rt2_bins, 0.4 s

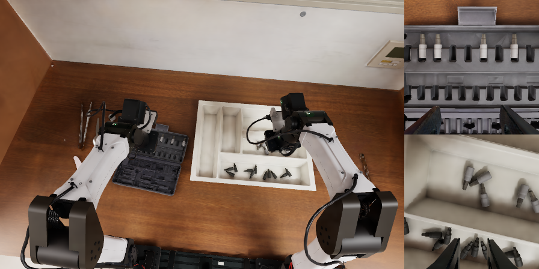R 385 -186 117, 15 7 -99, 24 -97 -3, 23. L 357 240 111, 33 -3 -94, -9 -100 -1, 47. Camera 58 35 845, 43 3 -90, 10 -99 2

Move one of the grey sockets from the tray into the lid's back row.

0 140 126 111 130 138 149 195 128 128 128 128 128 128 128
